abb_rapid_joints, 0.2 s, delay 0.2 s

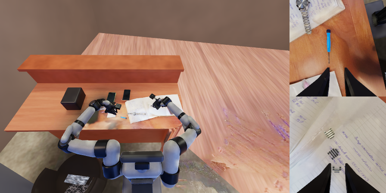R joints -50 41 -44 -95 37 56 -30, 550 -119 41, 31 40 -86, 78 -62 -1, 20. L joints -45 71 -38 -108 12 4 -83, 435 226 100, -11 -41 -91, -97 25 0, 21. Camera -121 0 1042, 62 -2 -79, -2 -100 2
T_ROB_R: MoveAbsJ [-49.8,40.6,-44.2,-94.6,36.9,55.8,-30.0], vmax, fine, tool0;
T_ROB_R: g_MoveTo 20.2;
T_ROB_L: MoveAbsJ [-45.3,70.8,-37.5,-108.0,12.0,4.2,-82.9], vmax, fine, tool0;
T_ROB_L: g_MoveTo 21.2;

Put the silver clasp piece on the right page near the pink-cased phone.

T_ROB_R: MoveAbsJ [-51.3,41.5,-43.8,-96.0,38.5,57.3,-30.2], vmax, fine, tool0;
T_ROB_R: g_MoveTo 19.6;
T_ROB_L: g_MoveTo 22.0;
